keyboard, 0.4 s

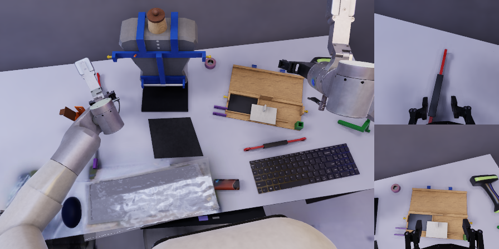R 282 534 388, 8 71 70, 99 0 -11, 70. L -299 800 442, -35 70 62, 87 0 49, 41. Camera 848, 0 92 39, 100 0 0

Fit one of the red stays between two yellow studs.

L> a10 f17 w14
